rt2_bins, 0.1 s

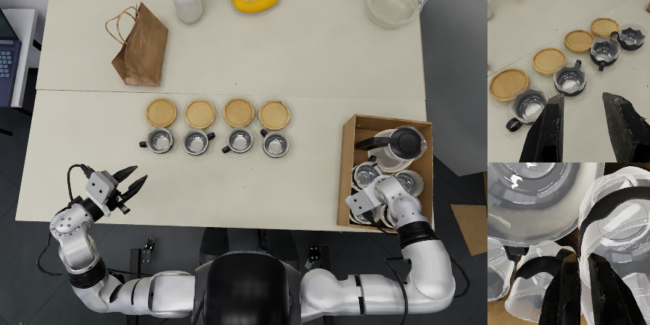R 235 -336 88, 16 -24 -96, 83 55 0, 4. L 232 251 213, 69 -58 -43, -64 -77 1, 26. Camera 142 1 896, 18 2 -98, 3 -100 -1

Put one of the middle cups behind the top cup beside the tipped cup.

0 128 128 139 128 128 132 255 128 128 128 128 128 128 172
